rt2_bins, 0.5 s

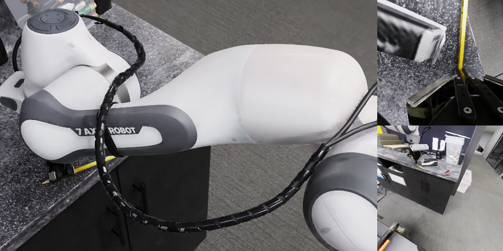R 805 153 14, 10 14 -98, -94 34 -4, 6. Camera 242 389 800, 45 -47 -76, -72 -69 0

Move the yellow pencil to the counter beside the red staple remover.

0 128 128 128 128 128 128 255
